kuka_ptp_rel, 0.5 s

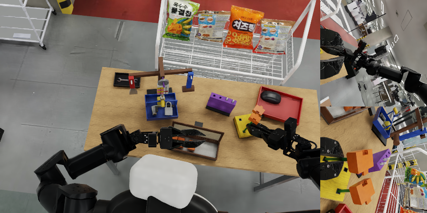R joints 92 -101 -47 -83 -84 -16 40, 461 -373 93, 53 69 -50, 69 -69 -22, 7. L joints -27 41 -56 -116 21 -8 -27, 327 -135 271, 8 -100 3, -91 -8 -41, 21. Camera -8 16 1328, 39 2 -92, 9 -100 2

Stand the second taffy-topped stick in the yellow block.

R: PTP_REL {A1 0.59, A2 0.02, A3 0.06, A4 0.05, A5 0.44, A6 -2.24, A7 -0.65}
R: GRIP(0.0)
L: GRIP(22.2)
